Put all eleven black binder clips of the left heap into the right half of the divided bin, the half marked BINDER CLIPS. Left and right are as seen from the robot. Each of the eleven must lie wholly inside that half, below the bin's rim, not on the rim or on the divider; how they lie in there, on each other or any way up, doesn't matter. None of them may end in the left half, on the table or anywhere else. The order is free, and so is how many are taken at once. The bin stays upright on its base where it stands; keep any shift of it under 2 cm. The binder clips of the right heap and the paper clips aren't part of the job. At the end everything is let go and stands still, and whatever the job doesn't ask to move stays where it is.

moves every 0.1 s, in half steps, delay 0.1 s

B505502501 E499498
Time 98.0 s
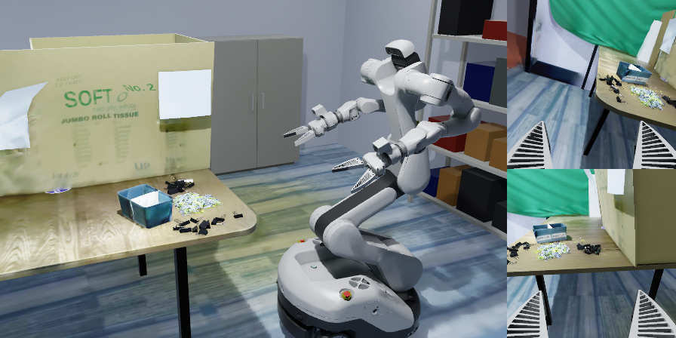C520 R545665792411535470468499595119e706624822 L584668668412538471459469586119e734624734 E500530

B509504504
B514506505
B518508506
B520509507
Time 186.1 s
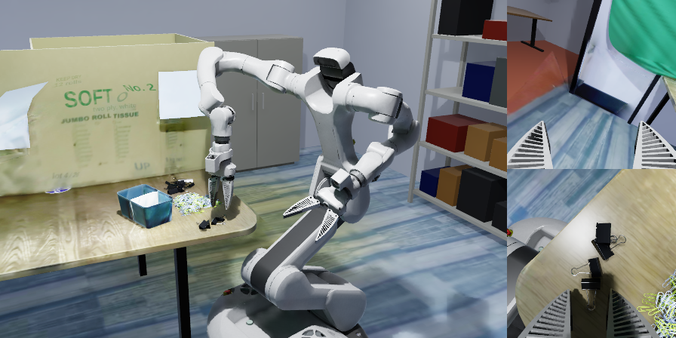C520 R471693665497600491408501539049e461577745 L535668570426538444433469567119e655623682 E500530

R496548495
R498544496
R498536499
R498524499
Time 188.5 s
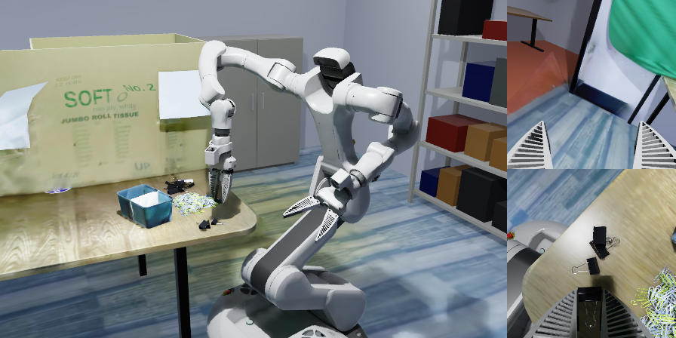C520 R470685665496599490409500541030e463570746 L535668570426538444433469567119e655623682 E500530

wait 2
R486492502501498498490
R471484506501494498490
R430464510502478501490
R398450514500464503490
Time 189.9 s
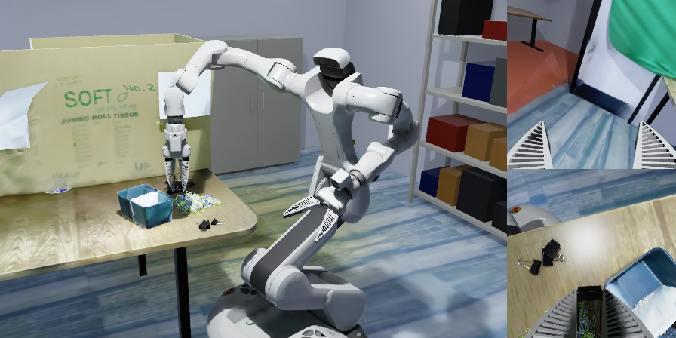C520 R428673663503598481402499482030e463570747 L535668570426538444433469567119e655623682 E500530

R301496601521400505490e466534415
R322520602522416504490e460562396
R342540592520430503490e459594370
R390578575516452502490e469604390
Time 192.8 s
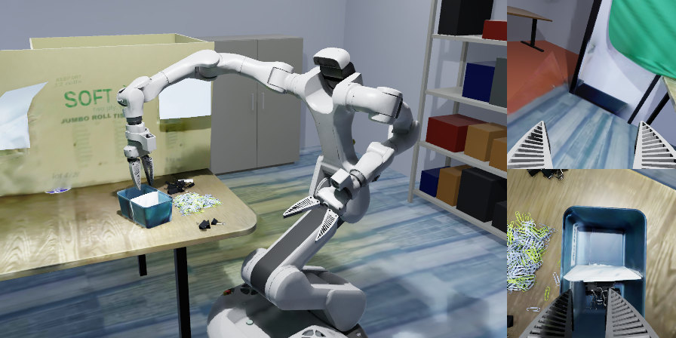C520 R401676677508600496433502426045e458575733 L535668570426538444433469567119e655623682 E500530

R631478450498468506500
R637488457501466506500
R638490458501464506500
R633512462501464506500
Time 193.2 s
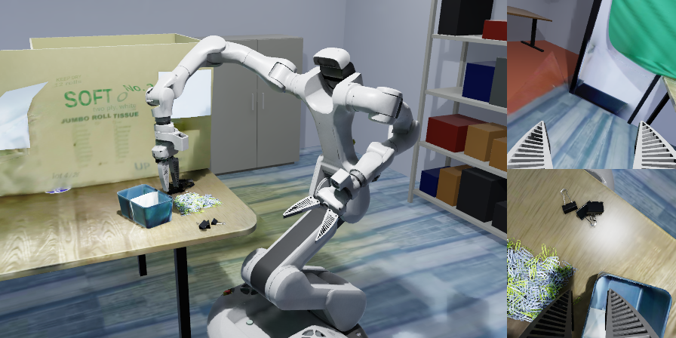C520 R428674668505600497451500413045e462564742 L535668570426538444433469567119e655623682 E500530

R629534464502464507500
R621556470504468505500
R612568473505472504500
R593566482504478501500
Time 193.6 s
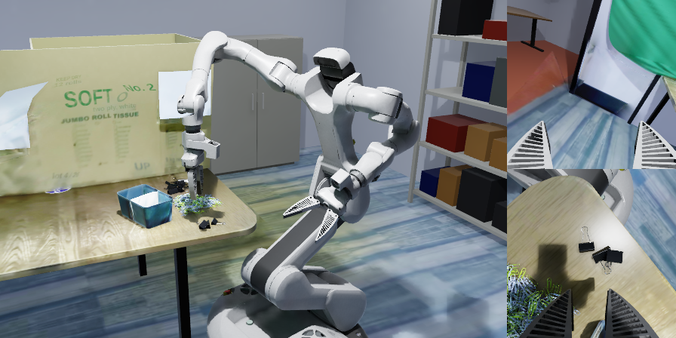C520 R452681660501600499472499404045e463560739 L535668570426538444433469567119e655623682 E500530

R578558488504484501500
R552538494503492500500
R537526497501494498500
R520514500
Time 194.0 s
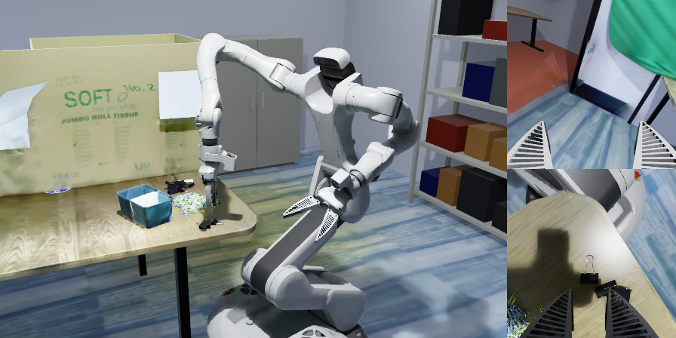C520 R464690658500600500481500402045e460561731 L535668570426538444433469567119e655623682 E500530

R512506501
R504502501
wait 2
R501516498500496500505
R500528500500490500505
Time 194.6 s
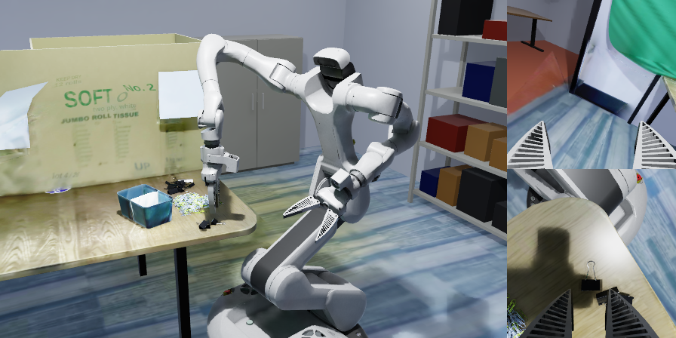C520 R466692658500600500482500402046e460562730 L535668570426538444433469567119e655623682 E500530

R499540502500486500500
R500548503501486498500
R503544502501492498500
R505536504
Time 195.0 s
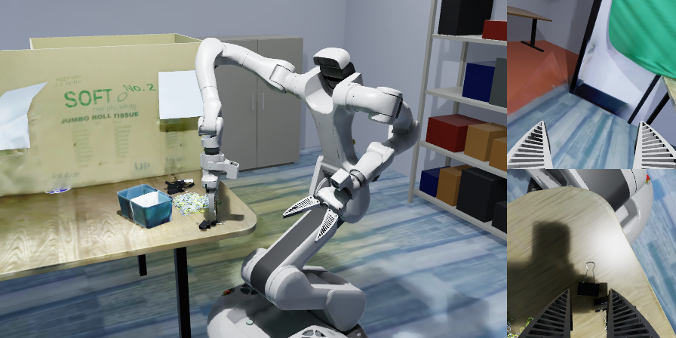C520 R465699657500600500491500400049e459565728 L535668570426538444433469567119e655623682 E500530

R502524504
R498516503
R498508503502502501465
R498504503502502501465
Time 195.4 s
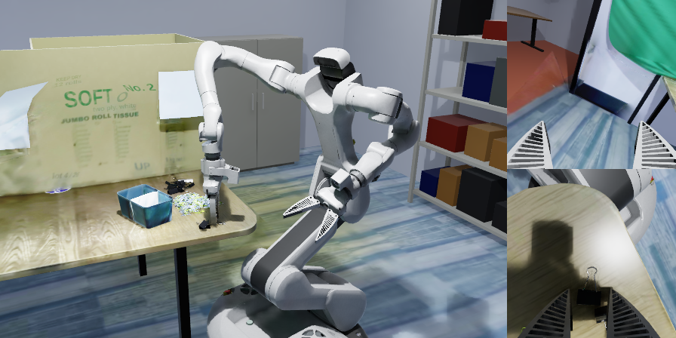C520 R466703657500600500491500400041e458567726 L535668570426538444433469567119e655623682 E500530

R499502502500500500481
R502500501501500498484
R502500501501500498484
R502500501500500500484
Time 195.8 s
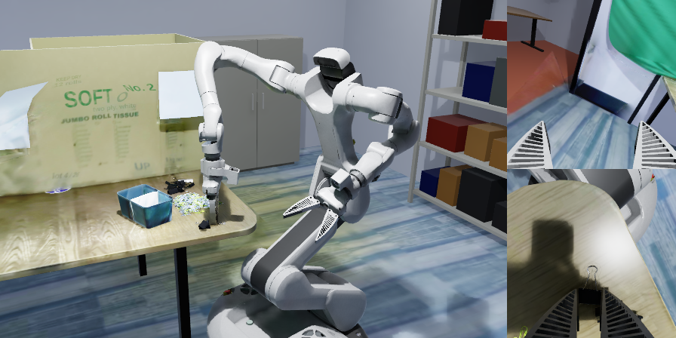C520 R465704657500600500491500400030e458567726 L535668570426538444433469567119e655623682 E500530

R502494501
R502486501
R499466502
R500450503
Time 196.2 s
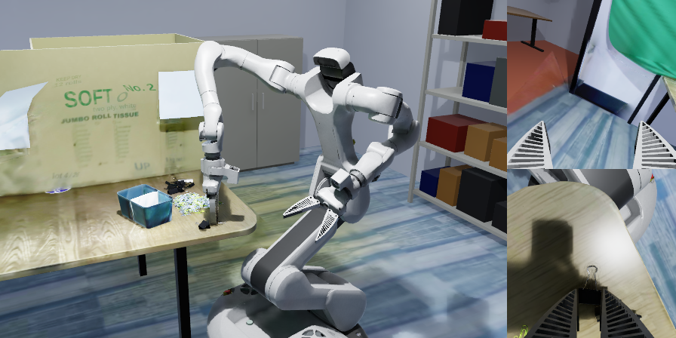C520 R465702657499600500491500400030e458566727 L535668570426538444433469567119e655623682 E500530

R500432500e510478530
R501422498e512476534
R499436494
R500454497
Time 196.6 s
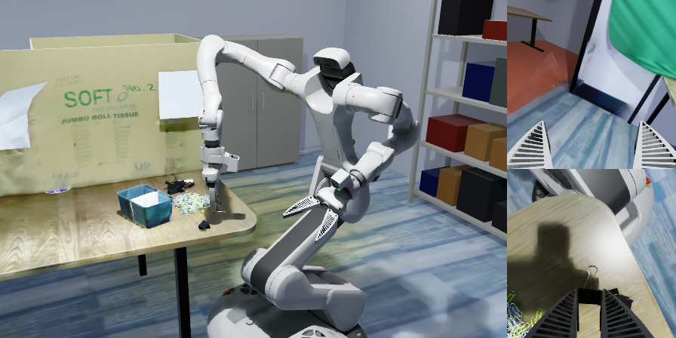C520 R465690658500600501491501400030e460562731 L535668570426538444433469567119e655623682 E500530

R501474498
R502488497
R503496500
R504496501
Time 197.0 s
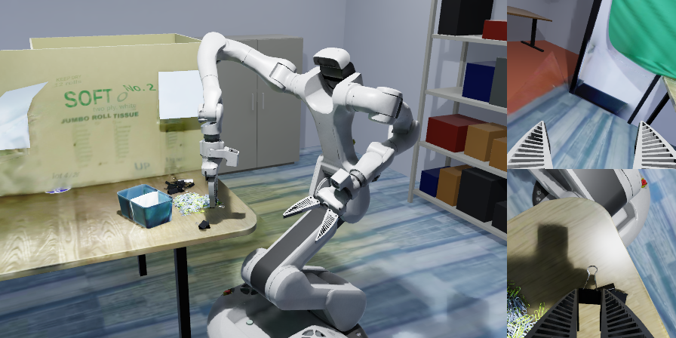C520 R465686657499600500491500400030e461560733 L535668570426538444433469567119e655623682 E500530

R504496501
R503496500
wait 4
R489490504500502500490
R477482508500504500490
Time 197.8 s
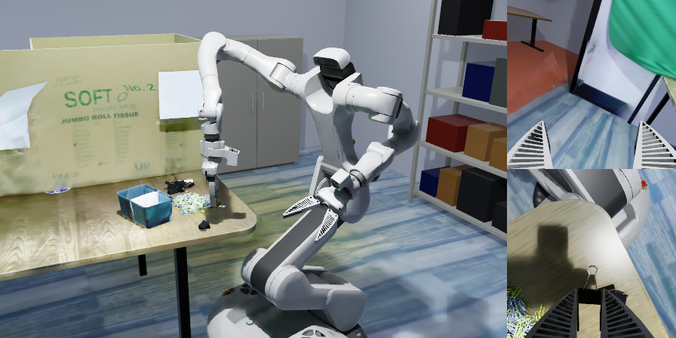C520 R465685658500600500491500400030e461560734 L535668570426538444433469567119e655623682 E500530

R446460515497512500490
R423440523494518501490
R395434527492524504490
R380438531490530507490
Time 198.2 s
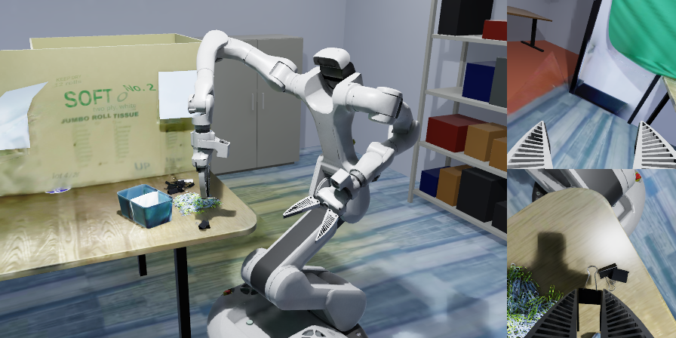C520 R455677662500600499483499402030e463559741 L535668570426538444433469567119e655623682 E500530

R368462534488534506490
R361482536488536506490
R359496542490538507490
R361500546490538507490
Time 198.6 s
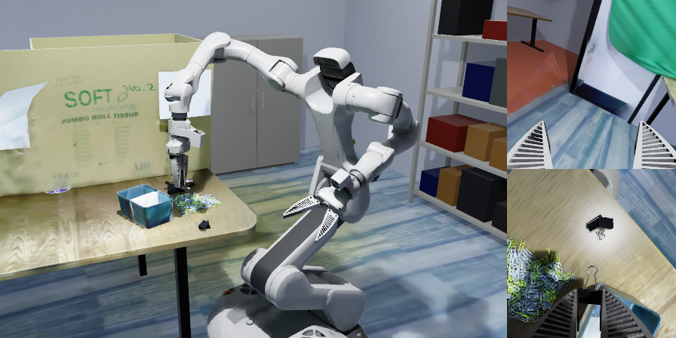C520 R430671668496600492460491409030e466563750 L535668570426538444433469567119e655623682 E500530

R362502545491536506490
R363506548491536506490
R373508543492530504490e488534489
R383512543493526502490
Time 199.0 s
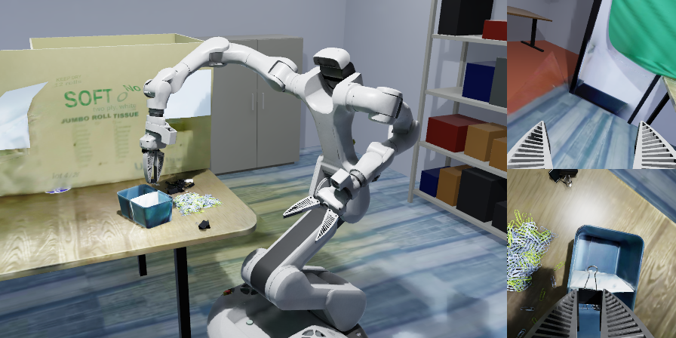C520 R402669676488598487440482422030e466568752 L535668570426538444433469567119e655623682 E500530

R409532535497520500490
R428546524500514500490
R460570500500508500490
R487590488
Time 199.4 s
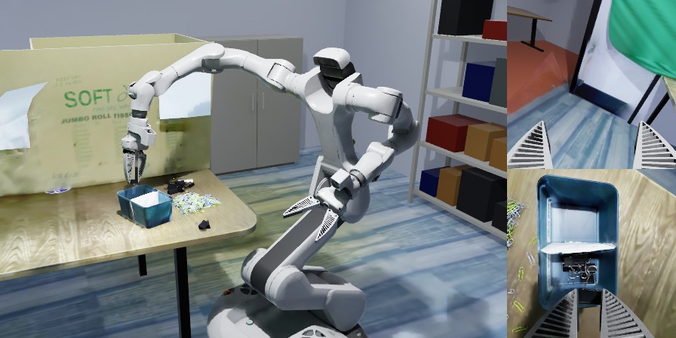C520 R385674680485598485431479431030e462573746 L535668570426538444433469567119e655623682 E500530

R503588482
R502576487
R502554491
R500538497e496524492
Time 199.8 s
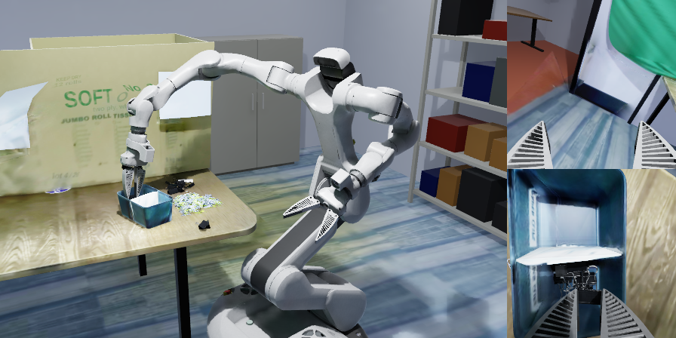C520 R384688677486598485430479431030e460578742 L535668570426538444433469567119e655623682 E500530

R497520500500500500514e498518499
R498516513503500500510
R499508512504500501508
R498506509
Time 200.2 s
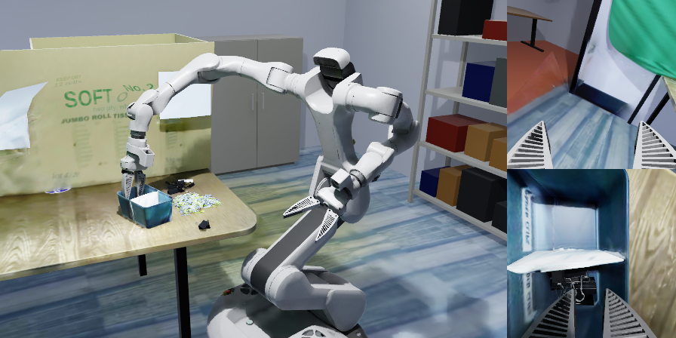C520 R384691675486598485430479432038e459581740 L535668570426538444433469567119e655623682 E500530

R498506509
R497504510
R498504506
R499502504
